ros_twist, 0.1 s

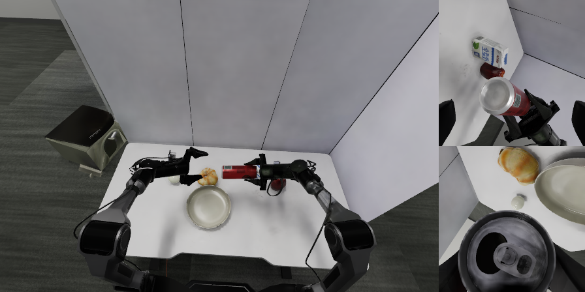R 403 -69 216, 27 77 -58, -87 -6 -49, 57. L 393 122 260, 44 -79 -43, 47 -20 86, 99. Camera -61 41 955, 63 2 -78, 6 -100 3

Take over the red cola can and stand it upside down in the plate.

right_twist: {linear: {x: 0.001, y: 0.079, z: -0.006}, angular: {x: 0.44, y: 0.16, z: -0.19}}
right_gripper: {position: 0.052}
left_twist: {linear: {x: 0.000, y: 0.000, z: 0.000}, angular: {x: 0.00, y: 0.00, z: 0.00}}
left_gripper: {position: 0.100}
